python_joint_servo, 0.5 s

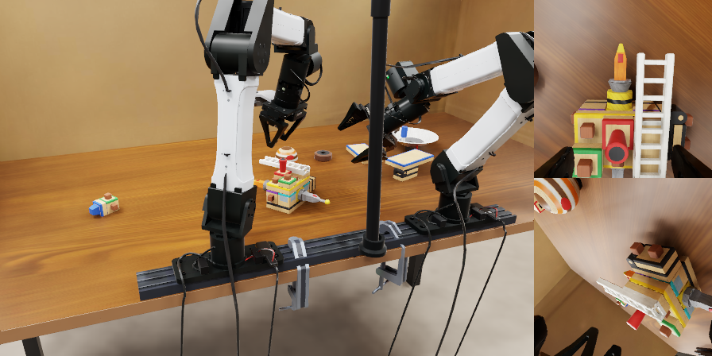R joints 5 55 28 -23 -38 95, 238 -120 134, 44 66 -60, -81 0 -59, 96. L joints -43 100 86 -75 -14 -83, 259 58 158, 18 16 -97, 63 -78 -1, 58. Camera -722 420 517, 87 -30 -40, -33 -95 -1
right.servo_j([0.090, 0.962, 0.494, -0.394, -0.655, 1.655])
right.gripper.move(0.096)
left.servo_j([-0.745, 1.742, 1.508, -1.315, -0.253, -1.445])
left.gripper.move(0.058)

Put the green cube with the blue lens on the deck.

left.servo_j([-0.485, 1.771, 1.583, -1.317, -0.191, -1.133])
left.gripper.move(0.096)
